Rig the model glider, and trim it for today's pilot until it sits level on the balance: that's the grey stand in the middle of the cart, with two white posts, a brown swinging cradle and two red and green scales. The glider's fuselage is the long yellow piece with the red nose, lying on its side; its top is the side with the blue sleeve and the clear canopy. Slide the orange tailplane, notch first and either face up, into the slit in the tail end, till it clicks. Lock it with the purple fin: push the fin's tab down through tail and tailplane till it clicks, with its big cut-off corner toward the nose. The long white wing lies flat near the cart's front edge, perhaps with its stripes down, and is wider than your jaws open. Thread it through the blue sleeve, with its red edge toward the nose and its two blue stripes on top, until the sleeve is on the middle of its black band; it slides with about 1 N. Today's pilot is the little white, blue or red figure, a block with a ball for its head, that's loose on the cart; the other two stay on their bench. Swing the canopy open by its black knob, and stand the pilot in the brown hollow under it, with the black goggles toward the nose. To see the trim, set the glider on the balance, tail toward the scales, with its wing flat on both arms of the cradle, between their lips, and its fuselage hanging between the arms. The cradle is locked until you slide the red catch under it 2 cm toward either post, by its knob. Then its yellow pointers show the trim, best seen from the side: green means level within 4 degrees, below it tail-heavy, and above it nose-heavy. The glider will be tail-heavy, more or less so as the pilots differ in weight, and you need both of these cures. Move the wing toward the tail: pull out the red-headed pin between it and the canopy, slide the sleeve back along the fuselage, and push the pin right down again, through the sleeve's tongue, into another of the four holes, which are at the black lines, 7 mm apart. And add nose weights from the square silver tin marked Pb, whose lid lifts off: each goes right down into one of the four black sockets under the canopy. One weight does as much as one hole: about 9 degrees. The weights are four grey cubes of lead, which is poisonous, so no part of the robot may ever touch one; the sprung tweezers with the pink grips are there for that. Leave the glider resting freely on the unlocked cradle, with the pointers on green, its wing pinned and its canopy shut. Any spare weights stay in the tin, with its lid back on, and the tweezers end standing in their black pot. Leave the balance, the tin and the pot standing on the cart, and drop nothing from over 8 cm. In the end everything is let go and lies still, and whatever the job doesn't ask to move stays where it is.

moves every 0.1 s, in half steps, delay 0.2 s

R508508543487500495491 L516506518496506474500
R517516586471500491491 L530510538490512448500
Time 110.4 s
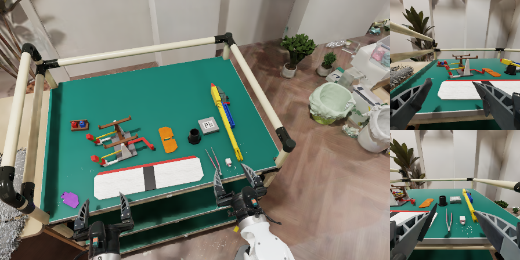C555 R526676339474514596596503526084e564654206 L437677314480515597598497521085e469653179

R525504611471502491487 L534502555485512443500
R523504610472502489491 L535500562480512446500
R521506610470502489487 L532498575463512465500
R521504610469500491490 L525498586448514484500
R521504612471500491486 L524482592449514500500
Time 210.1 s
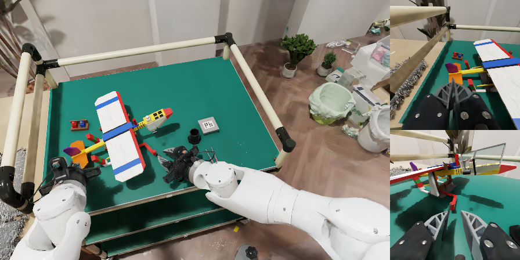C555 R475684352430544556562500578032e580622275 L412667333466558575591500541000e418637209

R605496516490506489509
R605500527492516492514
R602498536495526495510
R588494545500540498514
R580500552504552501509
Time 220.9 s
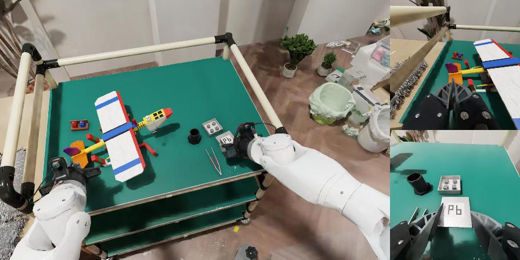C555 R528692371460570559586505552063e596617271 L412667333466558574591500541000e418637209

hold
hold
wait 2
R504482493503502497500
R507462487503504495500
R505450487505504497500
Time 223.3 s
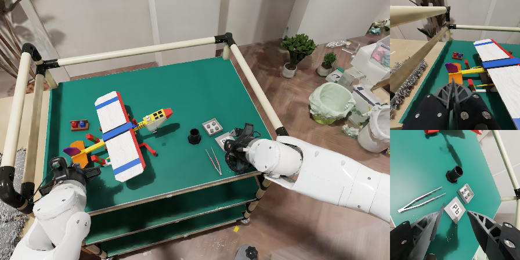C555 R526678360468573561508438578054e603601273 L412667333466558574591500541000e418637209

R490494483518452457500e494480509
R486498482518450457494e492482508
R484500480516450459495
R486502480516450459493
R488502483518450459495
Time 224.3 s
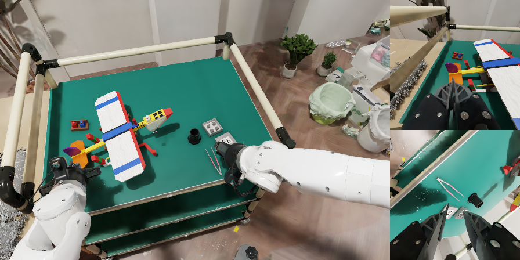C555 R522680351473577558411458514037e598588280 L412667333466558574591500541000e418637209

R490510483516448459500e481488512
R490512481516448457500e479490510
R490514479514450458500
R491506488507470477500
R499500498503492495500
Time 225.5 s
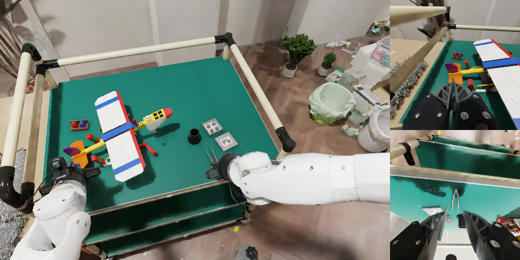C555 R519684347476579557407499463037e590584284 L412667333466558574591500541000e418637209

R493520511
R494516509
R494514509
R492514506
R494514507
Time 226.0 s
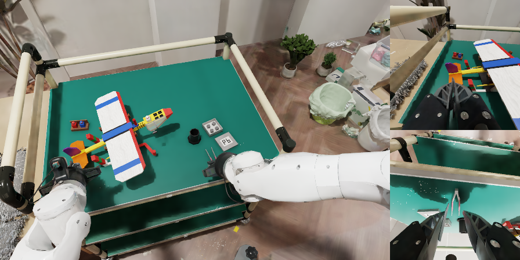C555 R517689350477579558407500463037e586586285 L412667333466558574591500541000e418637209

R494514507
R494512507
R495510505
R497506503
hold
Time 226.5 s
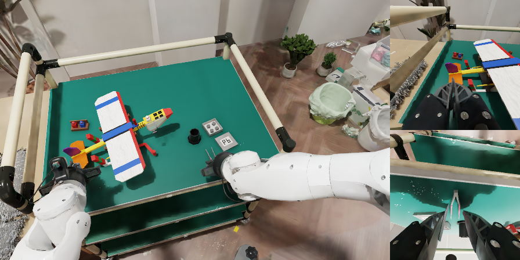C555 R516692352477579558407500463037e584588286 L412667333466558574591500541000e418637209

R498502500498500501471
R497502497498500501471
R498502500500500500484
hold
hold
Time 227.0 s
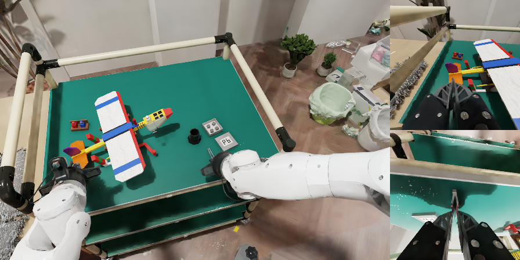C555 R516692352477579557407500463010e584588286 L412667333466558574591500541000e418637209

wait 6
R500474498
R500448498500502502500
R500438516496522518500
R496444528492540535500
R497458532490546541500
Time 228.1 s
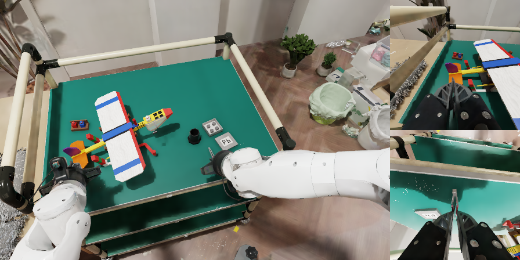C555 R516686352477579556405494469010e586587285 L412667333466558574591500541000e418637209

R499472531488548540500
R501476531488548540500
R500474533490548541500
R500474533490548541500
R499476531488548540500
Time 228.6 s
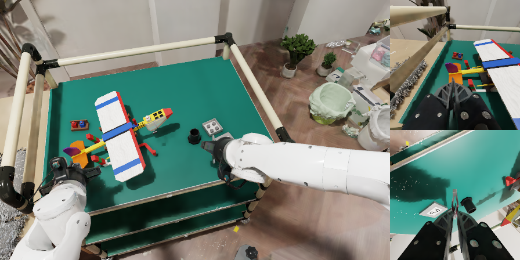C555 R515677360473575560413454518010e591591283 L412667333466558574591500541000e418637209

R501478531488548540500e511534488
R501478531488548542500e511538488
R501480529488548544500
R501480531488546542500
R503482530486546542500
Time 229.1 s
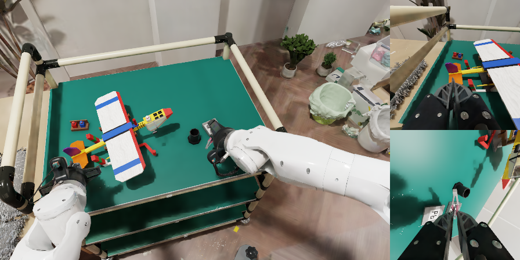C555 R514673366471572563447433553010e593598281 L412667333466558574591500541000e418637209

R501484531486546542500
R497484530486544544500
R497486528486544544500
R501488529486544544500
R497490528486544544500
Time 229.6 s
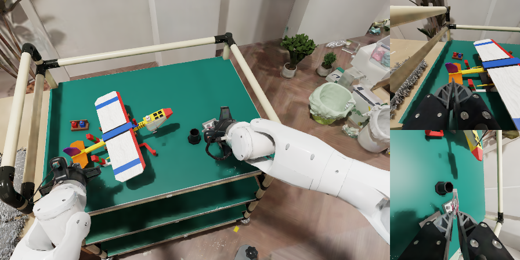C555 R514670373470569566502432573009e591606279 L412667333466558574591500541000e418637209

R499492529486544544500
R497492528485542546500
R502494527485542546500
R502492527485544546500
R500494527485544546500
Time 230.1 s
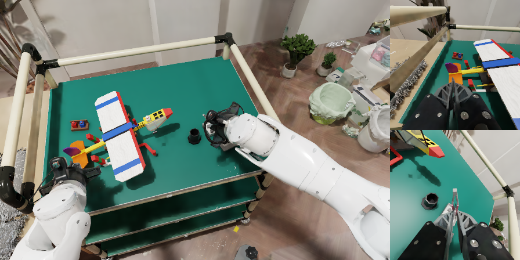C555 R513668379468565569556454569009e586617276 L412667333466558574591500541000e418637209

R499494529485542546500
R501500529485542546500
R501502529485542546500
R500522516489526530500
R502538509495510513500
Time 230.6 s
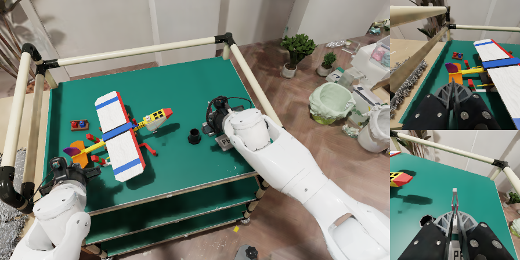C555 R512668386469562572590494544009e578626273 L412667333466558574591500541000e418637209

R505526503
R504506501
R500496502e495506497
R499494504e495506497
R498496501
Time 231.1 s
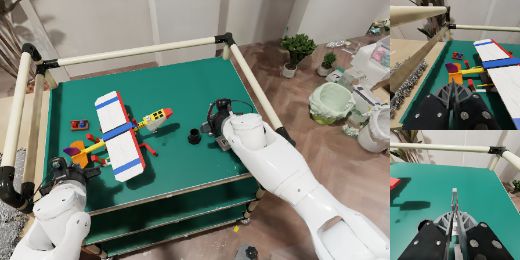C555 R513673387469562572592499540009e574629272 L412667333466558574591500541000e418637209

R503496503
R503496503
R501496502
R501496502
hold
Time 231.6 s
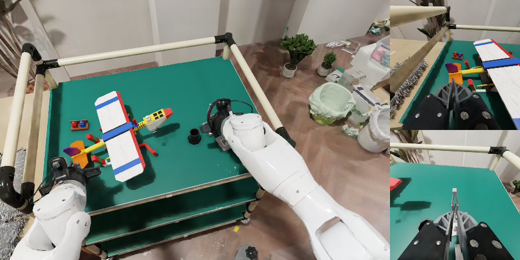C555 R512673387469562572592500540009e574630272 L412667333466558574591500541000e418637209

hold
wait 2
R499470498
R497438497502500500500
R485440476511502505500
R472462452519504508500
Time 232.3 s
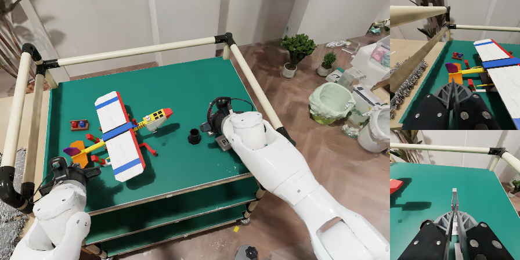C555 R512665386469560573592499539009e575631270 L412667333466558574591500541000e418637209

R476496455511500505500
R478506454511500505500
R475500447517504508500
R474512447511502507500
R475522459509500504500
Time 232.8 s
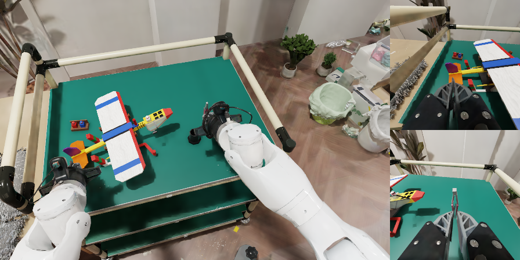C555 R507662376468548582593499537009e578637263 L412667333466558574591500541000e418637209

R472528463513502505500
R475550474505500503500
R485554492
R501538506
R497530503
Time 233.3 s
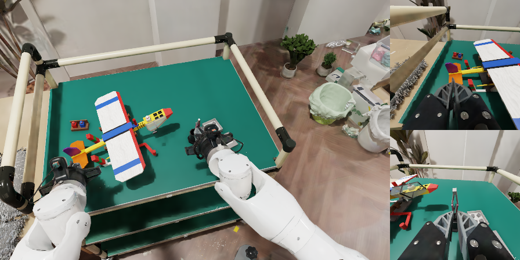C555 R502669370467541585593500536009e577642256 L412667333466558574591500541000e418637209

R495526503
R495524503
R495520503
R495516503
R496514501
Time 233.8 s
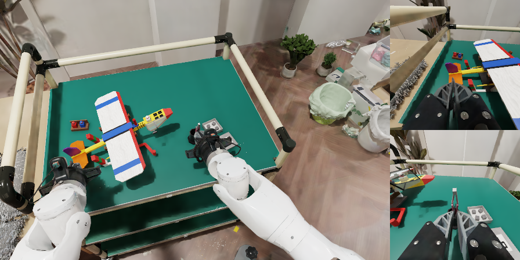C555 R501675371467542585593500536009e576642257 L412667333466558574591500541000e418637209

R496514501
R496516501
R496512501
R498506500
hold
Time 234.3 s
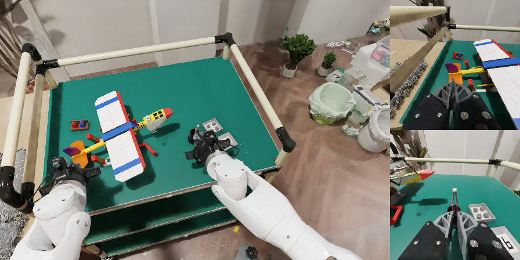C555 R501679372467542585593500536009e574643257 L412667333466558574591500541000e418637209

R498500500500500500520
R498500500500500500520
R498502500500500500511
R499502498
hold
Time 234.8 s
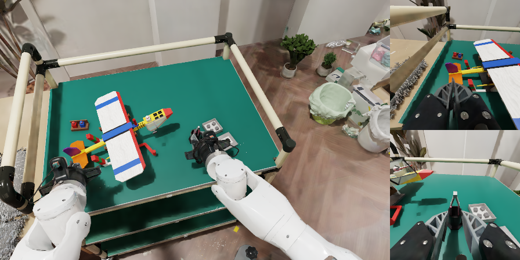C555 R501679372467542585593500536029e574643257 L412667333466558574591500541000e418637209

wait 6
R497502505505498503500
R495502511509496506500
R501508506505496503500
R503502503
R501500502500500500480
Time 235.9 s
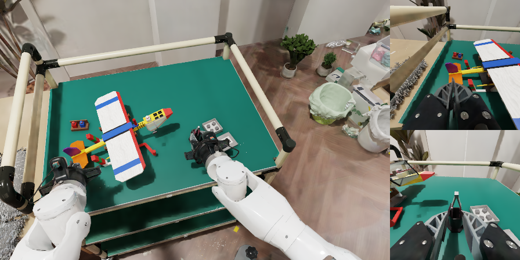C555 R500679373464537586592501538029e574643257 L412667333466558574591500541000e418637209

R503500503500502498480
R503500503500502498489
hold
hold
hold
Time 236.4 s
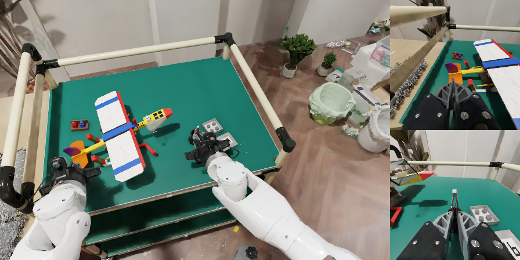C555 R500679373465537586593500538011e574642257 L412667333466558574591500541000e418637209

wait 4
R500476500
R500452500
R501436502
R505434503
R522454528489498495500
R543472553476498490500
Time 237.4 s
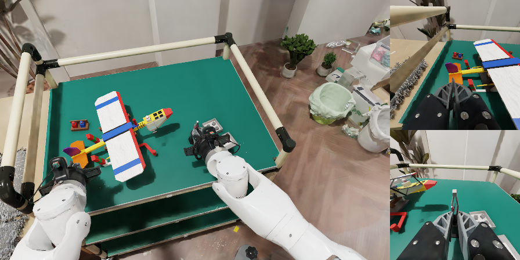C555 R500669373465538586593500538011e575640260 L412667333466558574591500541000e418637209

R564492579470500487500
R566514585467500484500
R548532557480502489500
R519536525
R500536500498500500506
